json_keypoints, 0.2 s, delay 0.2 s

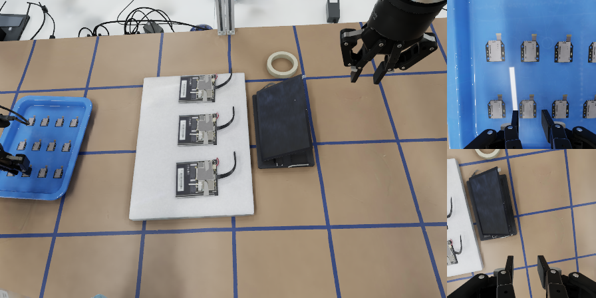R 512 -250 358, 0 -2 -100, -17 -99 2, 34. L 490 602 30, -1 -1 -100, -5 -100 1, 34. Camera 188 -11 778, 42 4 -91, -2 -100 -5
{"right": {"points": [511.8, -247.4, 478.5, 516.8, -223.4, 357.9, 507.6, -276.9, 359.1]}, "left": {"points": [490.2, 603.1, 149.6, 488.3, 575.0, 29.9, 490.8, 628.8, 29.3]}}

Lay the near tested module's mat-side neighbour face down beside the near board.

{"right": {"points": [511.8, -247.5, 478.5, 516.8, -223.3, 357.9, 507.6, -277.0, 359.1]}, "left": {"points": [486.9, 589.5, 152.2, 485.5, 561.5, 32.4, 487.9, 615.9, 32.0]}}
